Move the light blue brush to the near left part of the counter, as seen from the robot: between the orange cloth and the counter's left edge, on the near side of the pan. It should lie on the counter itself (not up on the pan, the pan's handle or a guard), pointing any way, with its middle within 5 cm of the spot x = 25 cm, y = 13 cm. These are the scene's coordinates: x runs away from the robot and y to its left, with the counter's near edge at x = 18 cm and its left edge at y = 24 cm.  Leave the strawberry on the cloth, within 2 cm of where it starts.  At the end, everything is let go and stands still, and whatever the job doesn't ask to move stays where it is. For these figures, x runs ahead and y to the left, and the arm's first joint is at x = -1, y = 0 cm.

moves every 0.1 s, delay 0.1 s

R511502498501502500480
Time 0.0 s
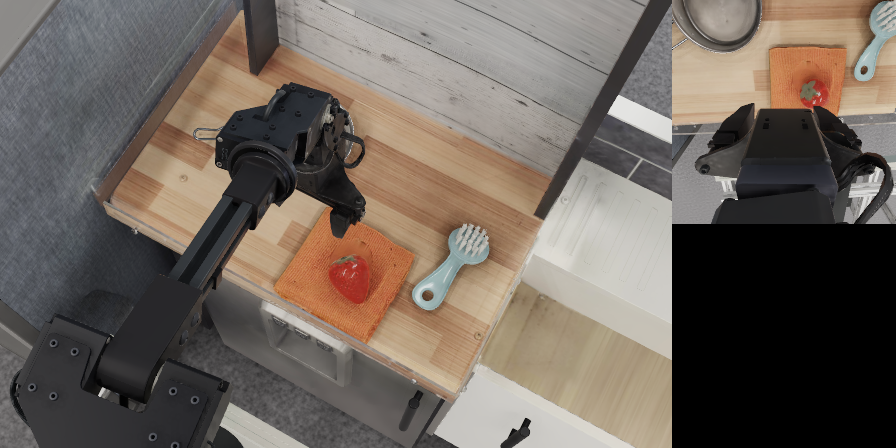C570 R495690323502600493414505551052

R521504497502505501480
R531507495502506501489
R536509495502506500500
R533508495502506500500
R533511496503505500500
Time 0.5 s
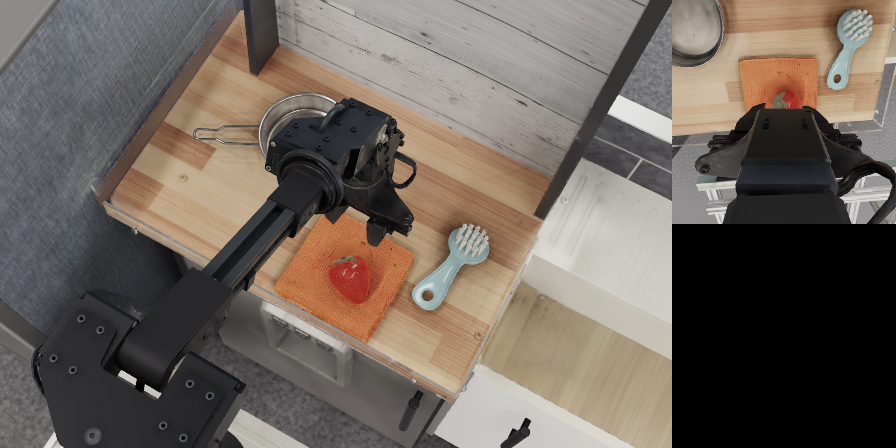C570 R506692320502600493416505554032

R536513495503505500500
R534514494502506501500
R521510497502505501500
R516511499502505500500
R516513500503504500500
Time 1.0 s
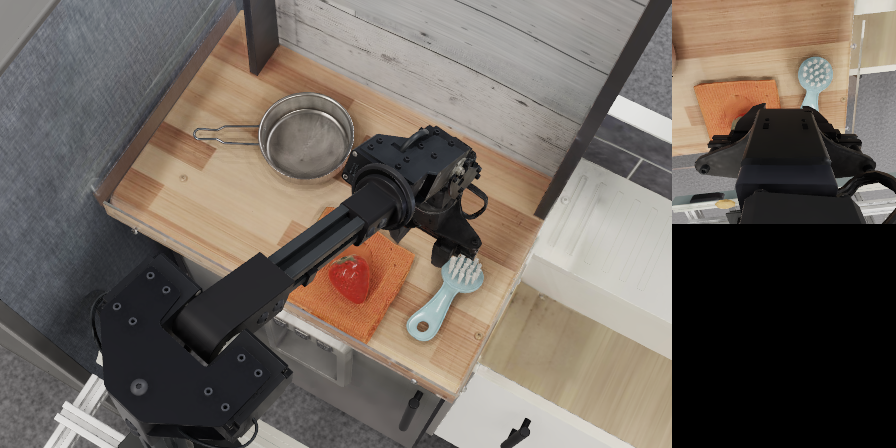C570 R520697317502600495418504558032

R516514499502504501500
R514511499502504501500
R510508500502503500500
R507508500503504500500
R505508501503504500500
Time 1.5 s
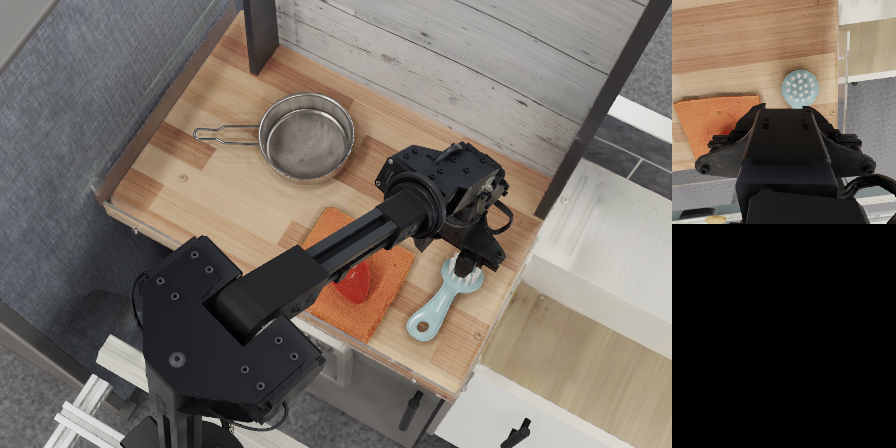C570 R525702317501600496420503560032

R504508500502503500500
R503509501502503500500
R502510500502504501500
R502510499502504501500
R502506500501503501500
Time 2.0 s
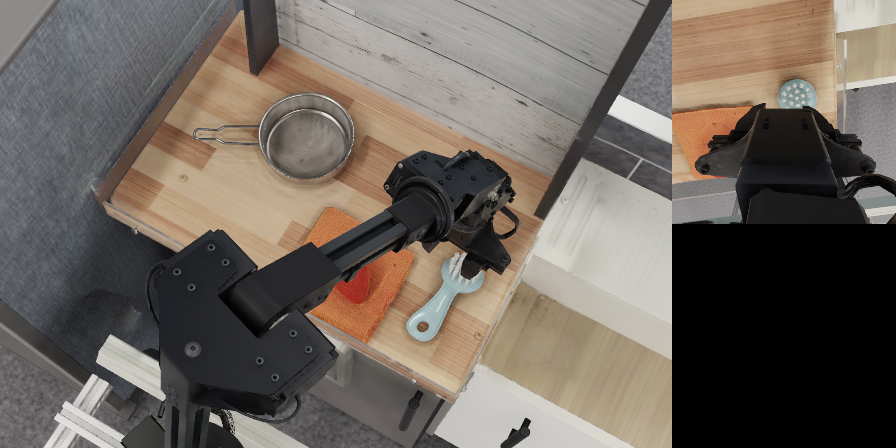C570 R527704317502600498421503561032

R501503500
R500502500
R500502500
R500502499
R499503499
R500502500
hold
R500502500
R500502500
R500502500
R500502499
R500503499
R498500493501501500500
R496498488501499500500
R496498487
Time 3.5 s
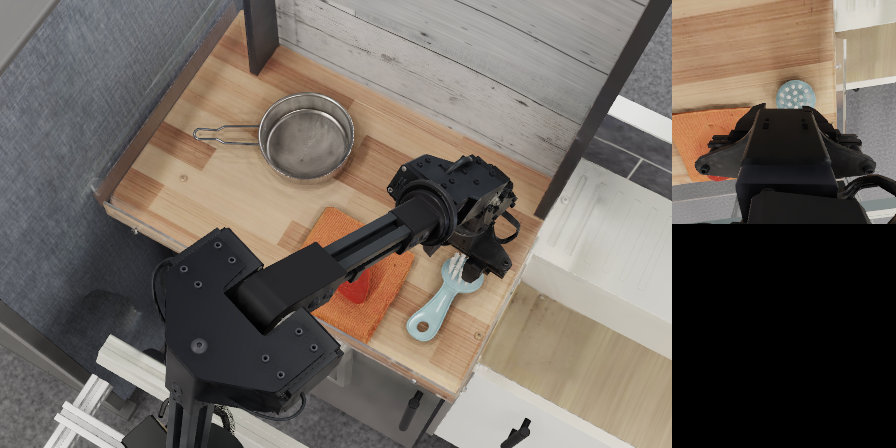C570 R527705316501600497421502561032

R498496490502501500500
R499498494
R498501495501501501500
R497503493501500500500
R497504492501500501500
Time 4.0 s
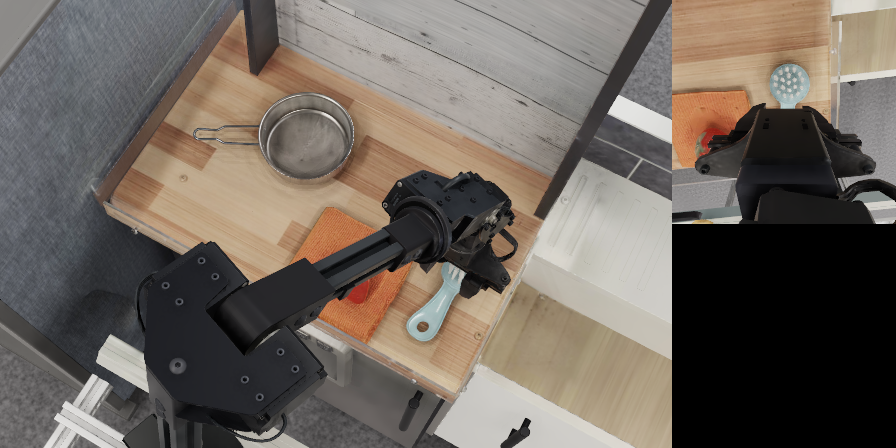C570 R526704312501600497419502558032

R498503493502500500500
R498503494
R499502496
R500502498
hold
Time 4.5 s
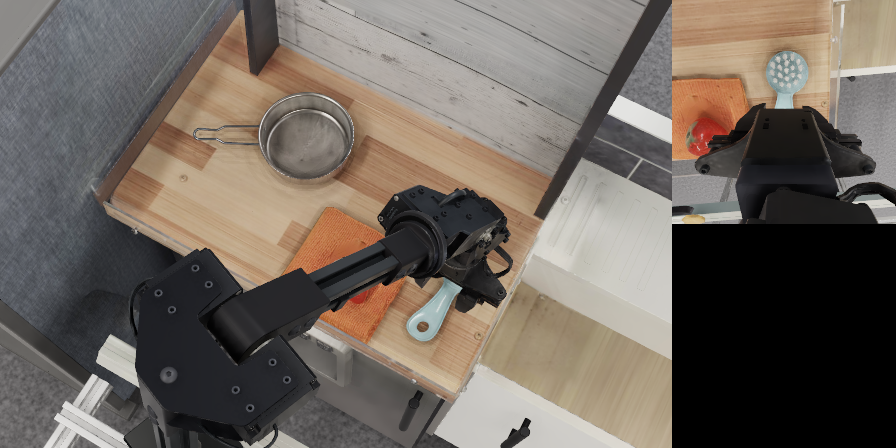C570 R525705309500600497417502556032

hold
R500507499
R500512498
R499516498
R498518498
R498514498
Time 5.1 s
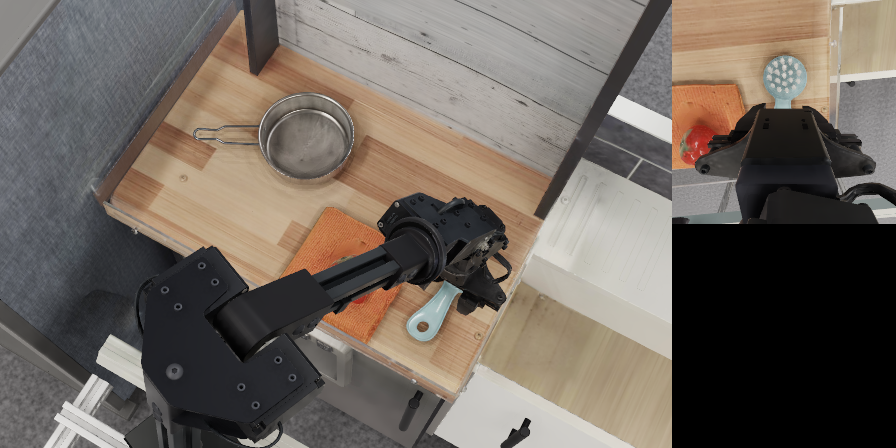C570 R526708309502600500418502557032

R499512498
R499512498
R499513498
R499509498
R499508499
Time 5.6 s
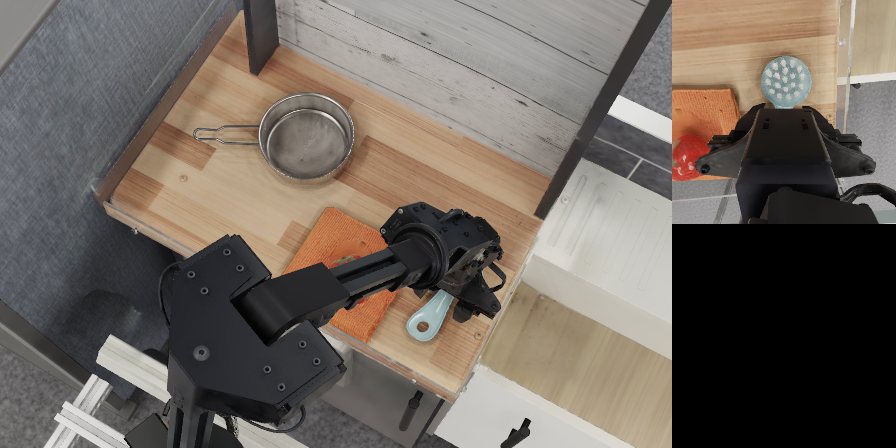C570 R525713309502600499418502557032

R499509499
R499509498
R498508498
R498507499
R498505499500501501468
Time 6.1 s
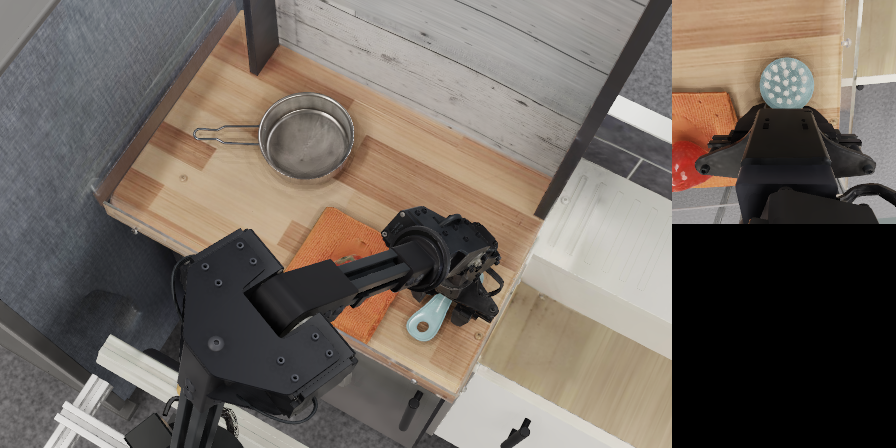C570 R525716309502600499418502557032

R499503499500501501468
R500503499500501500479
R499503498500501501479
R499503499500501501479
R499503499
R499503499
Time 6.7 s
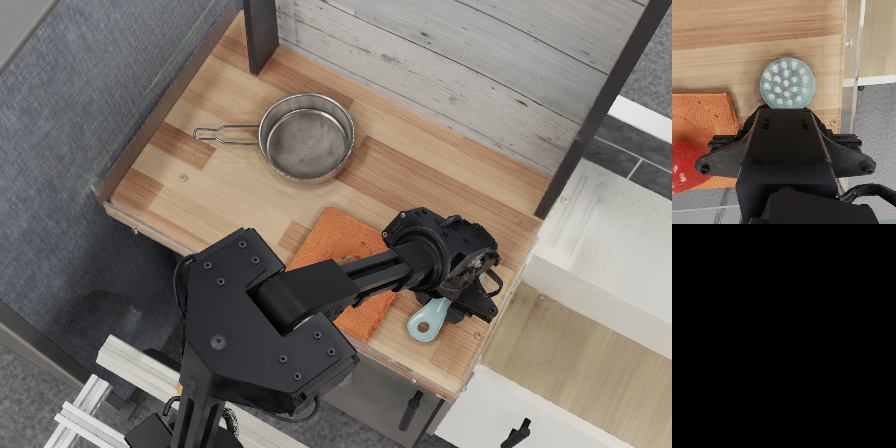C570 R525717309502600500418502557022

R499503499
R499503499
R499503499
R499503499
R499502499
R499502499
hold
R500502499
R499502499
R499502499
R500502500
R499502499
R499496499
R499490499
R499482499
R499475500500499500490
R499469503501491498490
R497468504501483498490
R492471508501481498490
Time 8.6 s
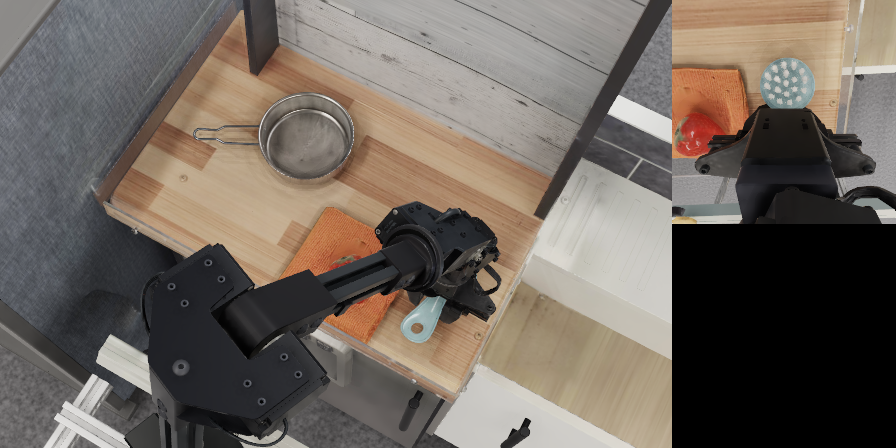C570 R523709307498600497414500550022

R486474510501481499490
R480480513501479499490
R477485514502480498490
R474489514501480499490
R473492513500479500490
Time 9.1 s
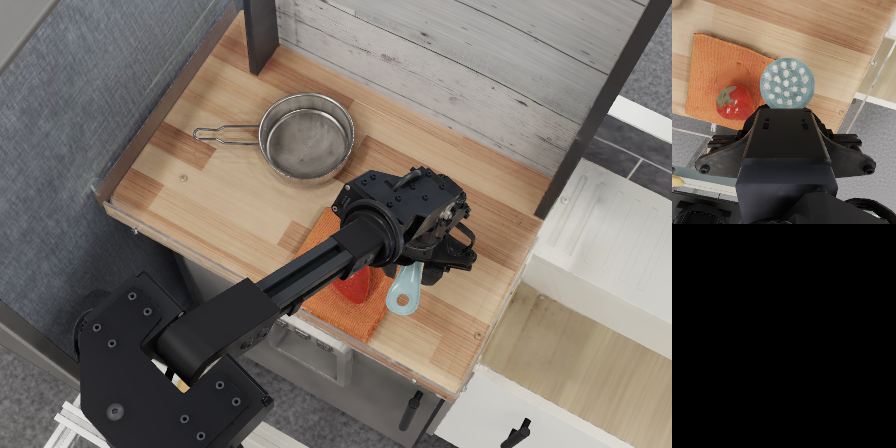C570 R515699313501600499402501519022

R471496512500479500490
R471498511500479500490
R471500511500479500490
R472500512500480500490
R472502512500480499490
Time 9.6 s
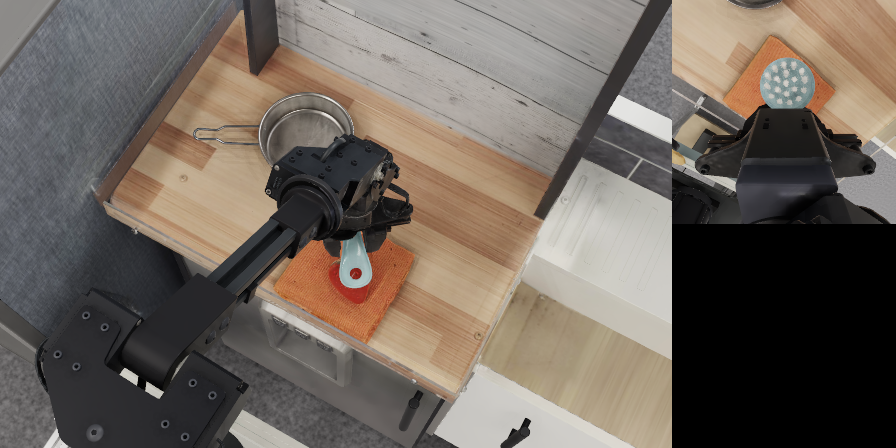C570 R502699318500600498402500482022

R472503512501479499490
R472505512501479500490
R473507512500479500490
R473507512501479500490
R472509512501479500490
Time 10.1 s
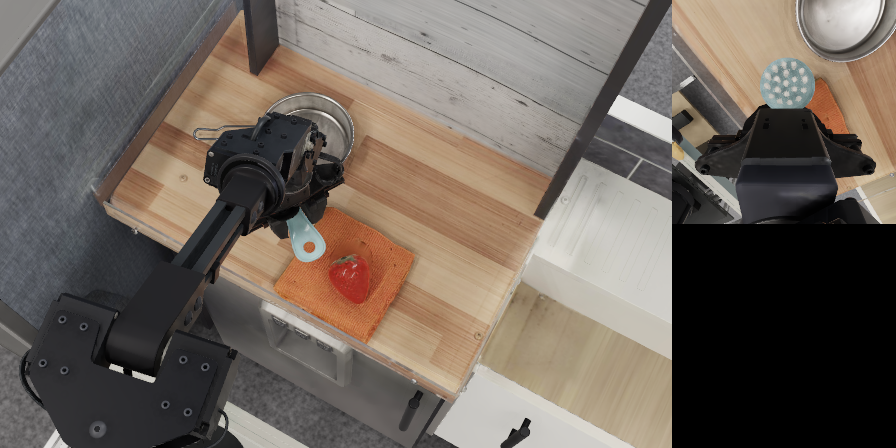C570 R489700324501600500414501448022

R473511512500480500490
R474513511500480500490
R476515511501482500490
R479515510501485500490
R485510507500490500490
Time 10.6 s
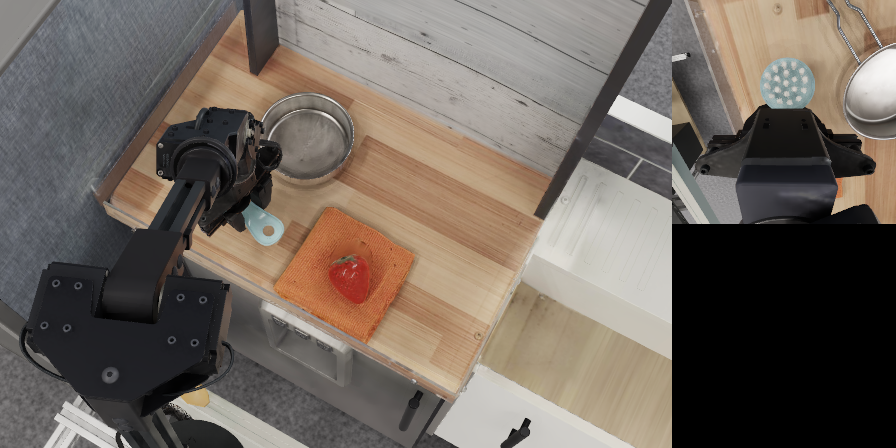C570 R477708329502600499437500423022

R490510505500496500490
R492510507
R492509506
R493506506
R495505505
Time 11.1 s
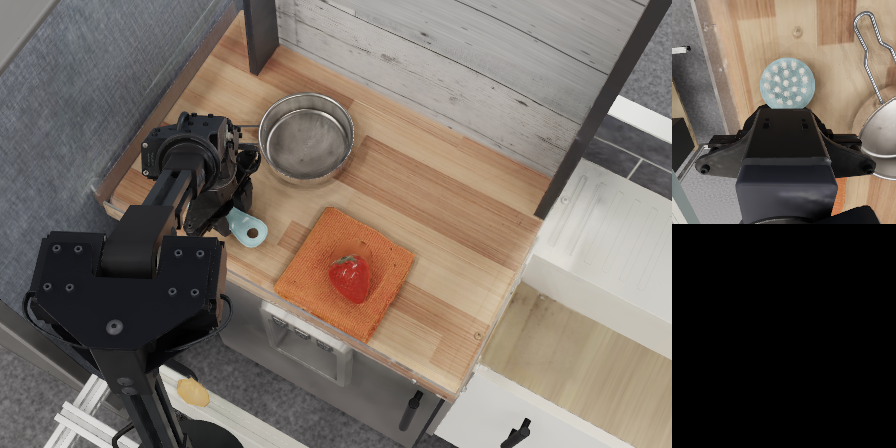C570 R473713330502600497443499418022

R497505505
R497505504
R497505504
R497504504
R497504504
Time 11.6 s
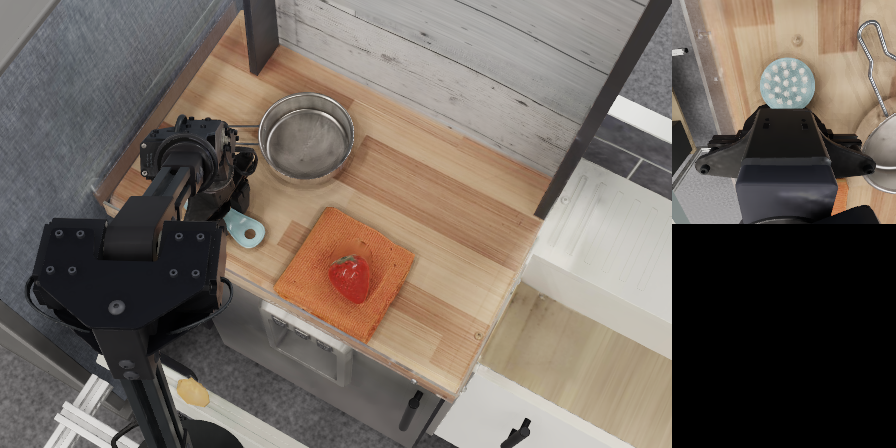C570 R472716331502600498443500418022

R498503503
R498502502
R498502501
R498502502
R498502501
R498502502
R498501502
R498502501
R498502502
R498502501
R498502501
R498502501
R498501501
R498502501500500500525
R498502502501500500525
R498501501500500501519
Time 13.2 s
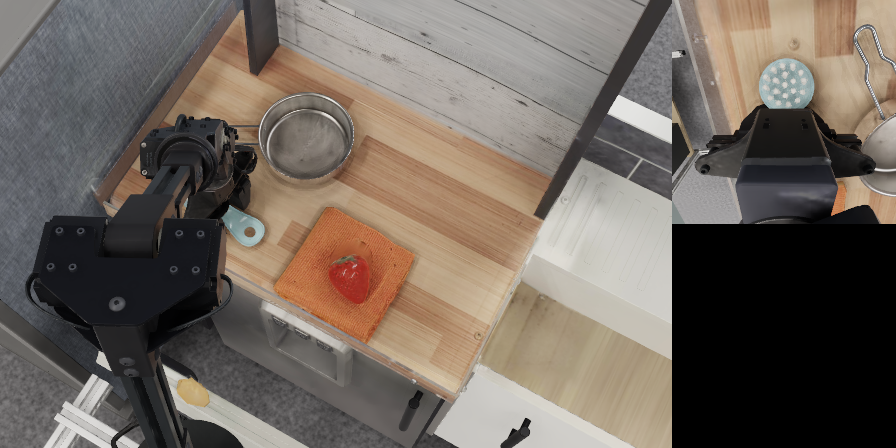C570 R472716332502600500443501418035

hold
R498501501
hold
hold
R499492500
R499483501
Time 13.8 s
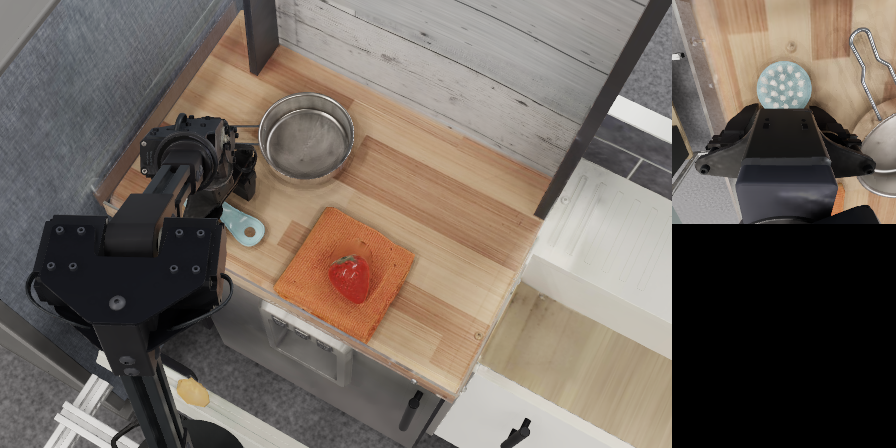C570 R472716332501600500442501418045

R499469501
R499458505
R500457506504500499500
R500461505504500499500
R500477504
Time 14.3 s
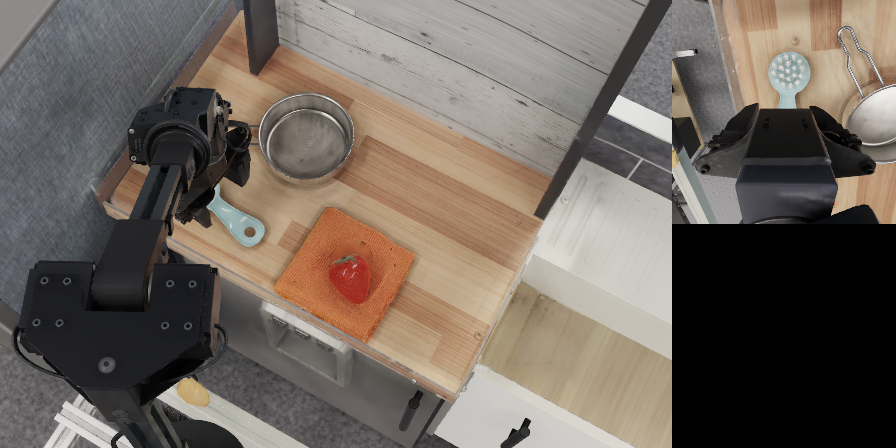C570 R471703331500600497442498419045

R499490503
R500496501
R500496501
R500497501
R500496501
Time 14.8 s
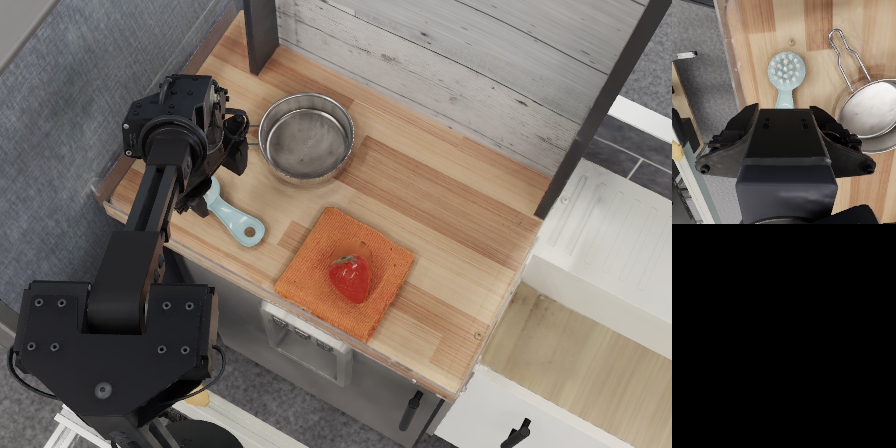C570 R471699332500600499442499419045

R500496501
R500496501
R500496501
R499496501
R499496501
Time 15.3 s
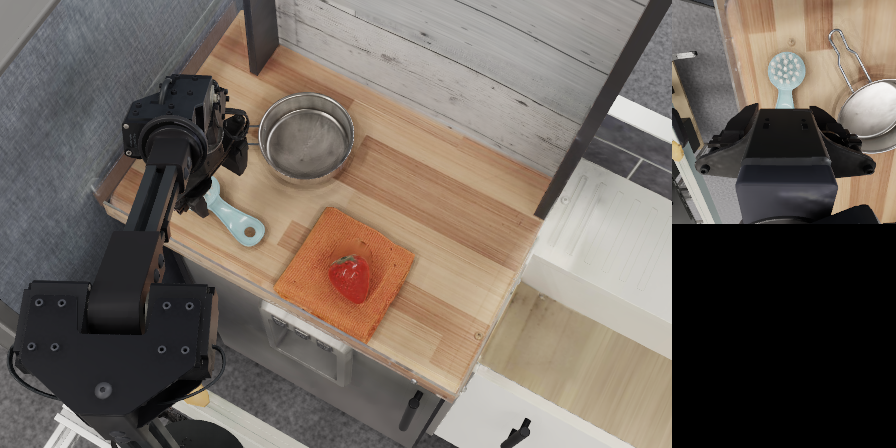C570 R471699332500600499442499419045

R500496501
R500496501
R500496501
R500496501
R500496501
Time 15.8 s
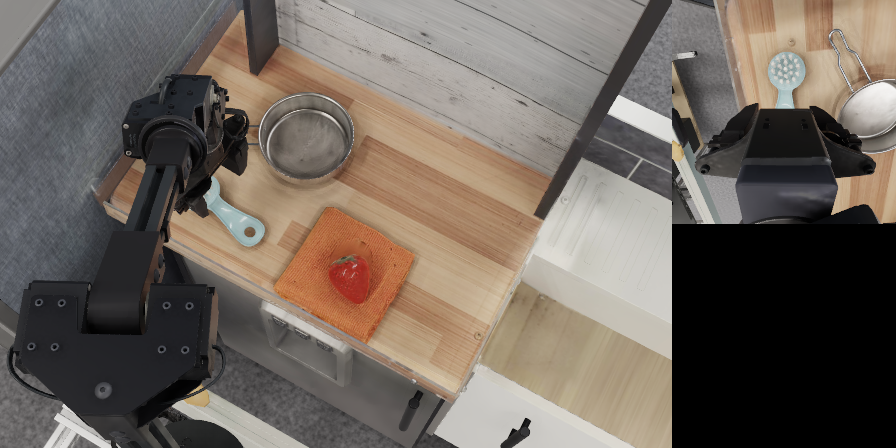C570 R471699332500600499442499419045

R500496501
R500496501
R500497501
R500497501
R499497501
R500497501
R500497501
done
